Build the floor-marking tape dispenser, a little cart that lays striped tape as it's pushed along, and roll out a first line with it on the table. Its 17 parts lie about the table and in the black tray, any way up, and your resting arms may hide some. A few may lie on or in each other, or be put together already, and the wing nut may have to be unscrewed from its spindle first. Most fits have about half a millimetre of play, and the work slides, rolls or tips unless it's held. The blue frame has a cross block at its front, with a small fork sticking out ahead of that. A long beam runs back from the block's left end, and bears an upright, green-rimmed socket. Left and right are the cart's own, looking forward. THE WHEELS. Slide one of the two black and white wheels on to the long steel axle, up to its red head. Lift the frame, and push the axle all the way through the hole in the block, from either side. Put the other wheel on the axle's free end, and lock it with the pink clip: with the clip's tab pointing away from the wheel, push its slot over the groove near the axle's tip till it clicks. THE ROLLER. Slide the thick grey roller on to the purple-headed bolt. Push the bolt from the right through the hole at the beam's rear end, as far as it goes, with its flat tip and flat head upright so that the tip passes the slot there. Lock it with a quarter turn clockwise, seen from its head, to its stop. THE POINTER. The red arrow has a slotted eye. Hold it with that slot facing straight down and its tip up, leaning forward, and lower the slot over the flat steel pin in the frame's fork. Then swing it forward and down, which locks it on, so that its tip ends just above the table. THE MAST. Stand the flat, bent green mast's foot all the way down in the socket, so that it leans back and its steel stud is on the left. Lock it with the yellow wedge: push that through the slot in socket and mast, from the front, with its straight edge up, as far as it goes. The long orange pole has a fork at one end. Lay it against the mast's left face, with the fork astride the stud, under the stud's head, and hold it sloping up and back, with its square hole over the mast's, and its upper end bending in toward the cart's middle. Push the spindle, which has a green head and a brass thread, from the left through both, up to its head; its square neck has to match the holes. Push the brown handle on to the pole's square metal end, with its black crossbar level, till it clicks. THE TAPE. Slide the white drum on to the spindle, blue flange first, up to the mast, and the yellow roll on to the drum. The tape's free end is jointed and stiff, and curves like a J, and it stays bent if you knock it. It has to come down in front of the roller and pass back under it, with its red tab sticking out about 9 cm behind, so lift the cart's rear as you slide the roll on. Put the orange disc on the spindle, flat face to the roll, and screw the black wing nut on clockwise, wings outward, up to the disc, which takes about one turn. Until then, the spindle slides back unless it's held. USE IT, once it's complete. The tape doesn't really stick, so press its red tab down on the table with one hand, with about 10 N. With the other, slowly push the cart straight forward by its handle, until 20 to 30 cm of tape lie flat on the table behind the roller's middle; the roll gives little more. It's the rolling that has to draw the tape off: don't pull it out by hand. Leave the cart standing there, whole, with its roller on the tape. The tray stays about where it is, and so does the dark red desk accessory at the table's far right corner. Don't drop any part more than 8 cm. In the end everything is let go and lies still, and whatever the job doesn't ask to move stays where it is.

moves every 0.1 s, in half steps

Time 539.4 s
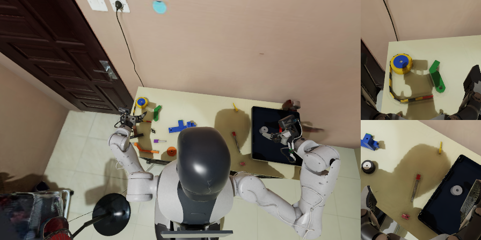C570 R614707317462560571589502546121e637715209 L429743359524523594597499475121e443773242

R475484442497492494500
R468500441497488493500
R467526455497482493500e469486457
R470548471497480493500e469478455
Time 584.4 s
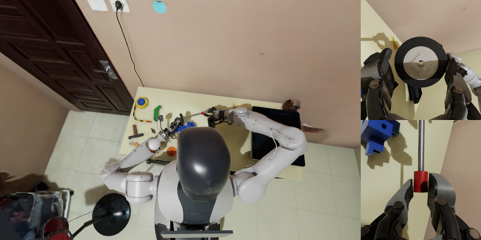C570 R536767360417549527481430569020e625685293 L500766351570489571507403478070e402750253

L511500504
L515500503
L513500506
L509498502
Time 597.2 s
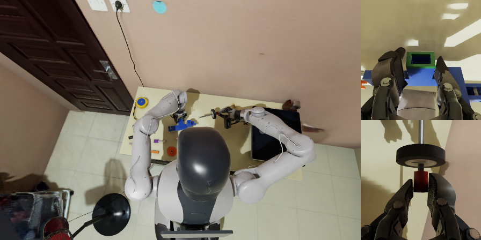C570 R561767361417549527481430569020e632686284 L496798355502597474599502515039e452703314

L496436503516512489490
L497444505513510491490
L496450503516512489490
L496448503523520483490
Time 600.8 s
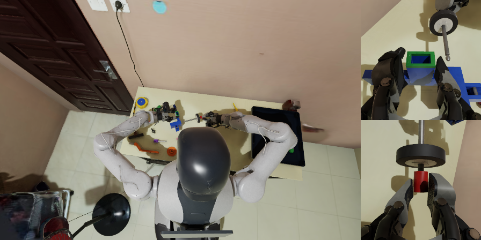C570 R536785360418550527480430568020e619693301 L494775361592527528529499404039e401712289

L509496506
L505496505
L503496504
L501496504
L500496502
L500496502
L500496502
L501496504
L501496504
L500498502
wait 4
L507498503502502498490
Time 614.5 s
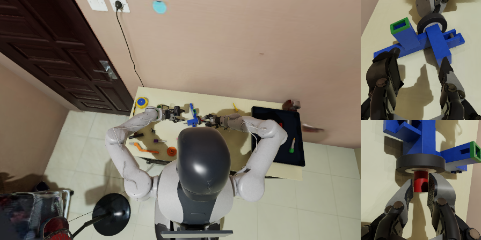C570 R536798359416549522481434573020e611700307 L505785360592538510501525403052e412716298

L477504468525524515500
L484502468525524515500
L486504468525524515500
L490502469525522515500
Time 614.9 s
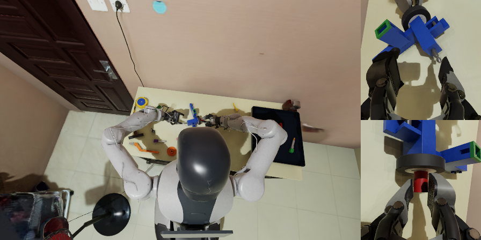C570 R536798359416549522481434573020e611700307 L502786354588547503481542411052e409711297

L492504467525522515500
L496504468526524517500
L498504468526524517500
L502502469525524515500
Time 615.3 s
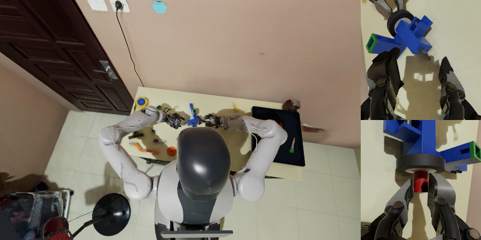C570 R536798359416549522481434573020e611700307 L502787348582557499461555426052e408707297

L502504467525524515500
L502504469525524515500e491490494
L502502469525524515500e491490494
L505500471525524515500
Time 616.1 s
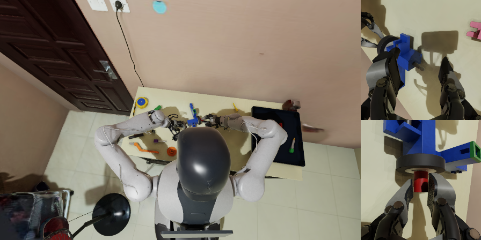C570 R536798360416549522481434573020e611700307 L503788336566575498428563469052e407699296

L504502469527524515500
L504502467525524515500
L504502469526524517500
L508504466526524517500
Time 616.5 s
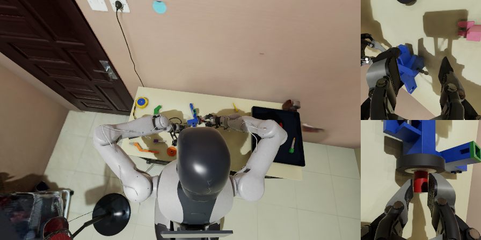C570 R536798360416549522481434573020e611700307 L504789331557582503418557494052e407695296

L510502466525524515500e505492503
L510504466525526515500e507494507
L514502469525526515500
L518502468525526515507
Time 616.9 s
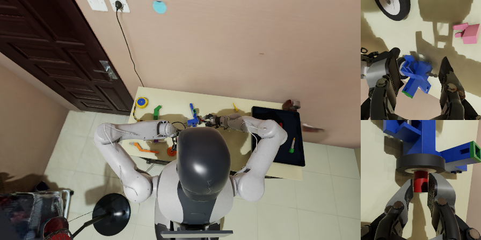C570 R536798360416549522481434573020e611700307 L506789325549587510413546519053e410693298

L520502468525524515507
L524502465525524515512
L528502466525526515508
L532504467525526515512
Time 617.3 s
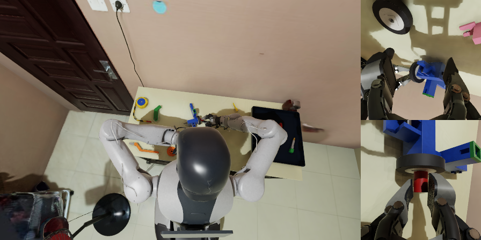C570 R536798360416549522481434573020e611700307 L510789320541589519414531541066e417691303

L537504469527526515508
L541502468525524514516
L539502470519522513512
L532502476514518510507e565482522
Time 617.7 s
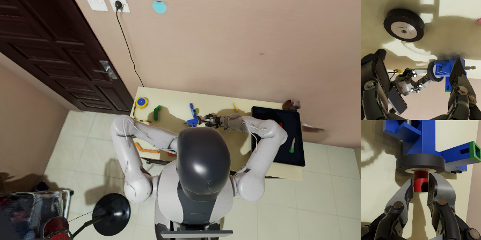C570 R536798360416549522481434573020e611700307 L517790315536589527419515557083e429690308

L518500486509510504500e547476511
L512500490509508504511
L513502491509508506511
L516502487507508505507
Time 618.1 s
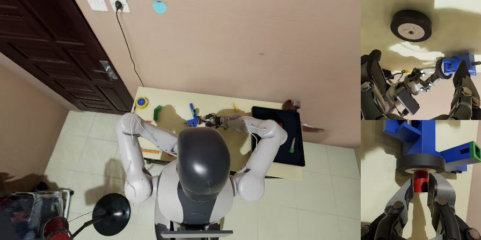C570 R536798360416549522481434573020e611700307 L520790313534589531422508562094e437687310

L514502489507508505500e547474503
L513502491507508505500e553466502
L509500496509508506500
L509500496509506504500
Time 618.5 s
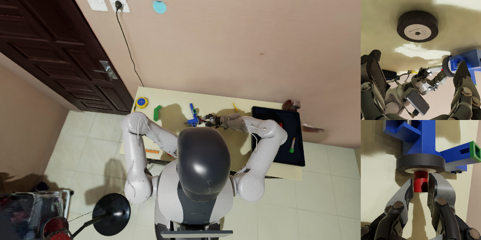C570 R536798360416549522481434573020e611700307 L523790312533588533425503566094e445683311

L507500497e528486499
L504500497e520484498
hold
hold
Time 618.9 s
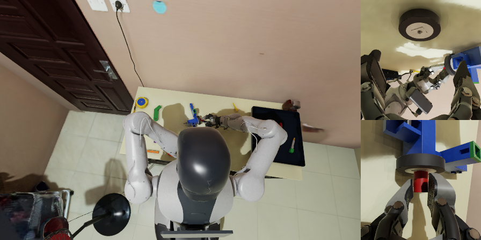C570 R536798360416549522481434573020e611700307 L524790311533588535426501567094e449682311

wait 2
L503526504
L507546507
L505544503e536512505
L505534503e537500501
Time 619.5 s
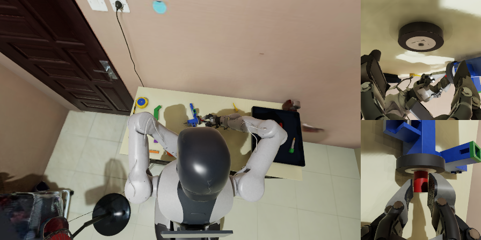C570 R536798360416549522481434573020e611700307 L525797312534588534426502567094e453685312

L502528508
L503526507
L503520504
L502516502e524494497
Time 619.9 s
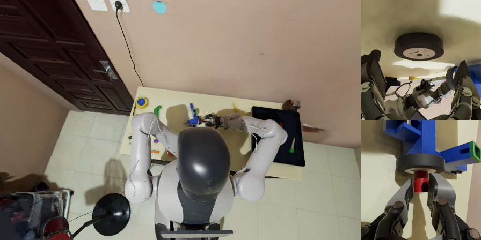C570 R536798360416549522481434573020e611700307 L526801313533588534426502567094e457686312

L503514504e526492497
L501514506
L501514506
L502516502
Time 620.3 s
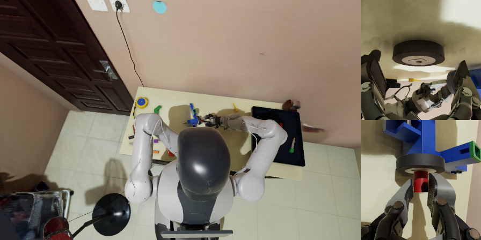C570 R536798360416549522481434573020e611700307 L526804314533588535426501567094e460686312

L502512502e516498499
L502506500498500500460e514494497
L500502502500500500460
L501500504500500500460
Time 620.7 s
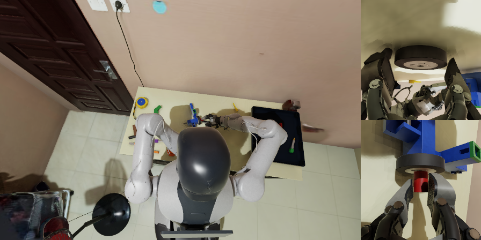C570 R536798360416549522481434573020e611700307 L526805314533588534426502567069e462686312

L500500502500500500460
L498500502500500500460
L498500502500500500460
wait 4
L498468502
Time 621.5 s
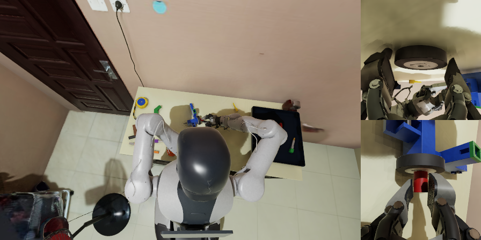C570 R536798360416549522481434573020e611700307 L526805314533588534426502567069e461685312

L499436504
L496428509492488491490
L489440514483478485490
L483458519480474481490
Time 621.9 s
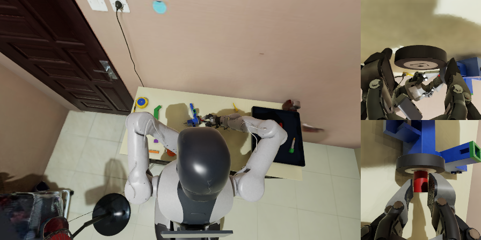C570 R536798360416549522481434573020e611700307 L524793316535589530420512559069e451677309

L483468519480474481490
L481478516478474482490
L483480518478474482490
L481486518479474484490
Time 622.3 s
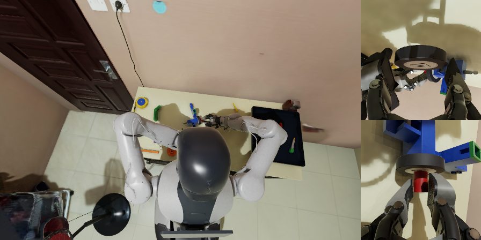C570 R536798360416549522481434573020e611700307 L521788319542588523414531540069e438677307

L481488520479472484490
L481492520478472482490
L483494519478474482490
L479498520478472482490
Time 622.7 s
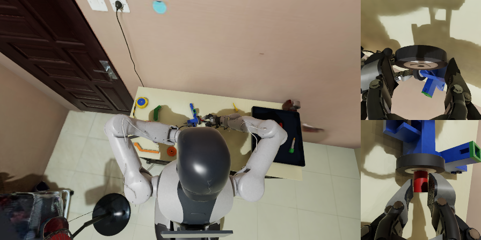C570 R536798360416549522481434573020e611700307 L517787322549585518413546517069e427680305

L480500522478472482490
L479504520479472484490
L479504520479472484490
L481504518478474482490
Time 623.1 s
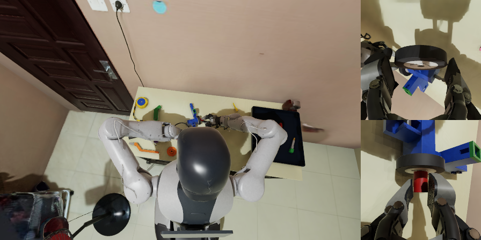C570 R536798360416549522481434573020e611700307 L514787326556581515419558493069e418685302

L481504520478474482490
L479504520479472484490
L479504520479472484490
L481502520478474482490e463534479
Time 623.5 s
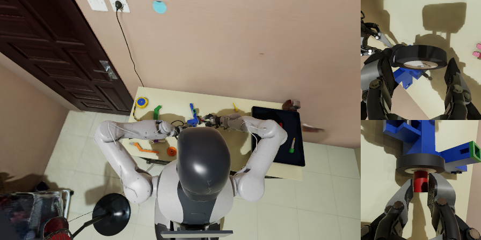C570 R536798360416549522481434573020e611700307 L510787330563576514430564469069e411690298

L481504520478474482490e465536478
L481504520478472482490
L481502518478472482490
L481502520478474482490
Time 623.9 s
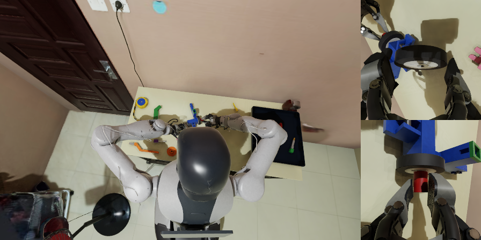C570 R536798360416549522481434573020e611700307 L506788334570570515447565446069e405695294

L481504520478474482490
L479504520479472484490
L479504520479472484490
L481504520478474482490
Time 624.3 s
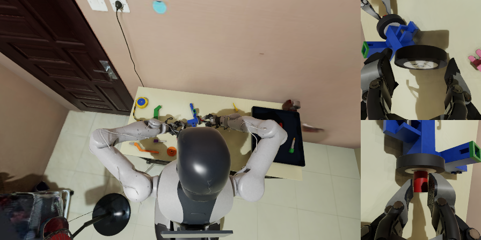C570 R536798360416549522481434573020e611700307 L503788337575563518467561428069e402699291

L479508520478474482490
L479512520479474484490
L479512520479474484490
L481516520478474482490e487532484
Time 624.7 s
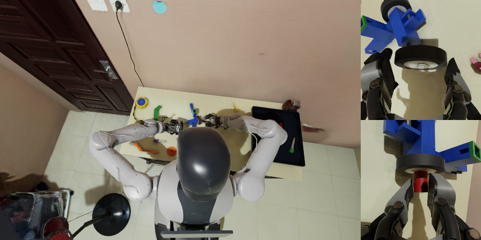C570 R536798360416549522481434573020e611700307 L499790342579557523489551415069e400704289

L479518520478472482490e489534484
L479524518476472482490
L481524518478474482490
L481528518479474484490
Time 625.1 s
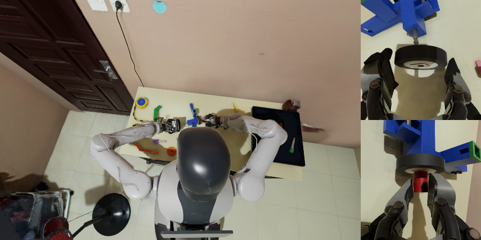C570 R536798360416549522481434573020e611700307 L495794346581550530512537408069e398709287

L483526518479476486490
L490518512488484490490
L505510507495494495490
L517506505495498497490
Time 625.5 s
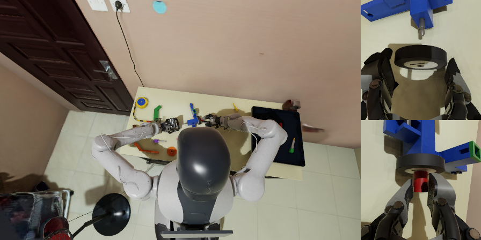C570 R536798360416549522481434573020e611700307 L494797348581548534523528407069e399713287

L520504506497498496490
L517506505498498498490
L517506505498498498490
L518504507497496496490
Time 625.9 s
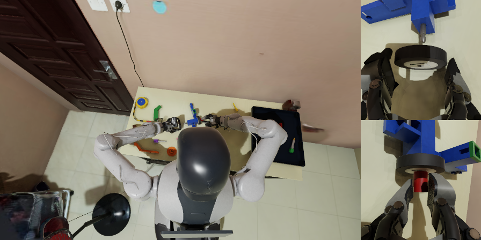C570 R536798360416549522481434573020e611700307 L497798350581547535525526407069e401714289

L515504505
L508502500
L504500499
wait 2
R500500502497500507490
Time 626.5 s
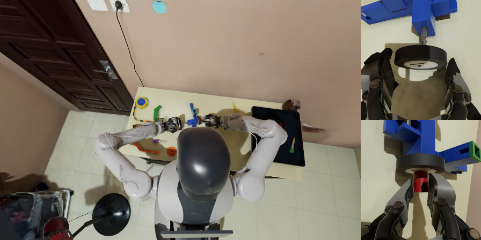C570 R536798360416549522481434573020e611700307 L498799350581547536526525407069e401715289

R502500502496500511490
R504504499497500507490
R502504498
hold
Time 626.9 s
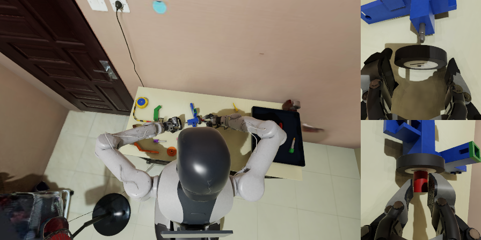C570 R536798360414546522484435574020e612703307 L498799350581547536526525407069e402715289

hold
L508498500498500502490
L513496502499500504490
L517492503499502504490
L517494505
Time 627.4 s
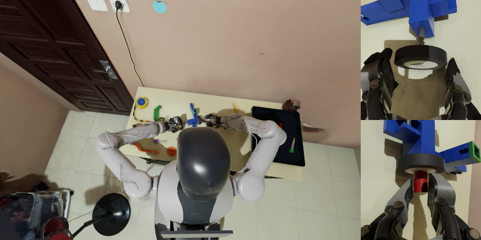C570 R536798360414546522484435574020e612703307 L500799350579550535526525407069e402714290

L517494505500500502490
L515496505
L513496502
L513498504
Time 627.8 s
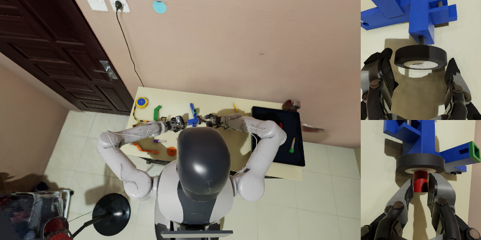C570 R536798360414546521484435574020e612703307 L503798351579550535526525407069e404714292

L513500504
L509500504
L503500504
hold
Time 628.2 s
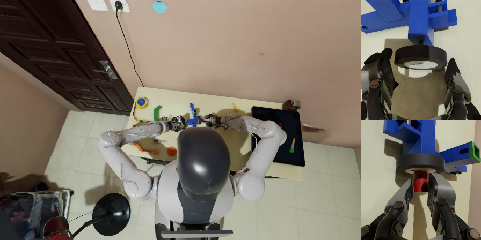C570 R536798360414545521484435574020e612703307 L505798351579550535526525407069e405715293

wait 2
L505500503
L511502504
L509500502
L509500502
